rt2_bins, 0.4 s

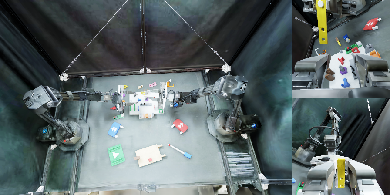R 146 5 221, 1 95 30, 85 -17 50, 15. L 161 64 140, 0 -97 -26, -87 13 -48, 39. Camera -269 8 1036, 44 -1 -90, -5 -100 -2

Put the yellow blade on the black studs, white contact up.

0 126 127 117 128 129 128 255 128 128 128 128 128 128 98
